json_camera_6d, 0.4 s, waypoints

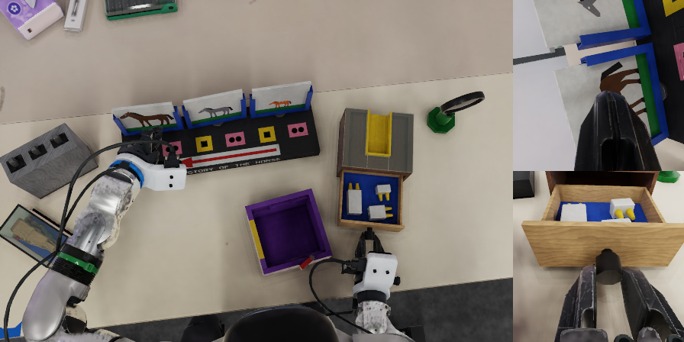R 205 123 935, 10 -80 59, 99 9 -4, 18. L -172 -68 894, 28 -65 71, -17 69 70, 0. Camera 958, 0 -28 -96
{"right": {"position": [0.205, 0.123, 0.935], "rotation": [0.026, -0.591, -0.806, 0.995, 0.093, -0.036], "gripper": 0.018}, "left": {"position": [-0.172, -0.068, 0.894], "rotation": [0.944, 0.317, -0.088, -0.168, 0.694, 0.701], "gripper": 0.000}}

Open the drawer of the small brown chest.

{"right": {"position": [0.203, 0.124, 0.934], "rotation": [0.037, -0.587, -0.808, 0.995, 0.098, -0.025], "gripper": 0.034}, "left": {"position": [-0.172, -0.068, 0.894], "rotation": [0.944, 0.318, -0.088, -0.168, 0.693, 0.701], "gripper": 0.000}}
